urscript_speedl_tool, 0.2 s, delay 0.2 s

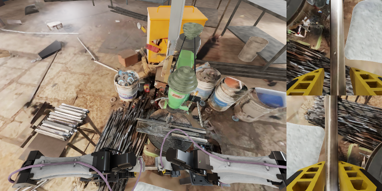R 118 740 95, -51 86 -2, -3 1 100, 18. L -40 742 92, 50 87 2, 3 0 -100, 39. Camera 870, 1 78 62, 100 -1 0

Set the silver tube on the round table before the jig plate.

speedl(in_tool([-0.085, 0.080, -0.026, -0.05, -0.01, 0.12]), a=5) # right
rq_move(255) # right
speedl(in_tool([0.004, 0.002, -0.094, 0.01, -0.01, -0.02]), a=5) # left
rq_move(146) # left
